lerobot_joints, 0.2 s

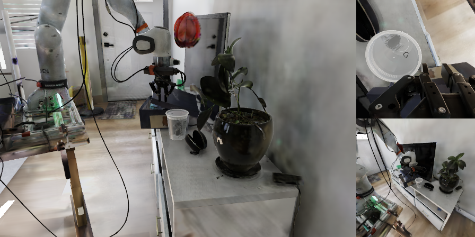R joints 3 21 -25 -132 17 152 -85, 477 -208 205, -2 0 -100, -76 65 1, 28. Camera -1 -1367 567, 41 84 -35, 90 -44 0
{"j1.pos": 2.5, "j2.pos": 20.6, "j3.pos": -24.7, "j4.pos": -132.3, "j5.pos": 17.2, "j6.pos": 151.7, "j7.pos": -84.7, "grip.pos": 31}

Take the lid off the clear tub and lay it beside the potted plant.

{"j1.pos": 0.7, "j2.pos": 22.7, "j3.pos": -23.3, "j4.pos": -130.1, "j5.pos": 19.0, "j6.pos": 152.5, "j7.pos": -87.4, "grip.pos": 32}
